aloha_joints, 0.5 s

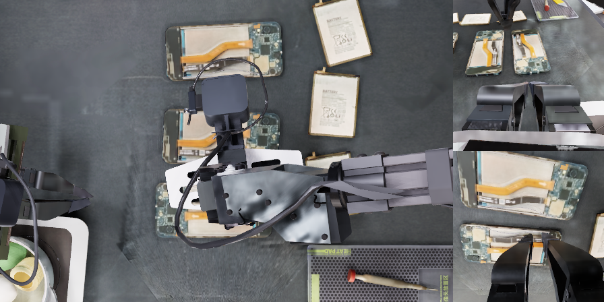R joints 7 27 0 -6 65 93, -40 -16 51, 9 0 -100, 14 -99 1, 9. L joints -19 -11 78 -16 -37 9, -65 172 76, -11 -86 -50, -99 13 -1, 0. Camera -26 -17 865, 2 2 -100, 0 -100 -2
[-0.331, -0.199, 1.362, -0.278, -0.646, 0.156, 0.00, 0.127, 0.465, -0.006, -0.096, 1.130, 1.621, 0.14]

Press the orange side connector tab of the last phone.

[-0.195, 0.037, 1.208, -0.024, -0.723, 0.036, 0.00, 0.237, 0.675, -0.358, -0.128, 1.320, 1.824, 0.14]
